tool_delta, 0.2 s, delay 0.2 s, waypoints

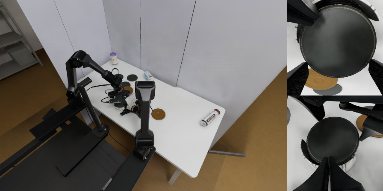R -140 842 657, -62 49 61, 70 0 71, 0. L -181 831 731, -4 96 28, -99 -1 -11, 93. Camera 890, 0 74 67, 100 0 0

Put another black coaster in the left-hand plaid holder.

R500499500500500500500 L507501502500501500489
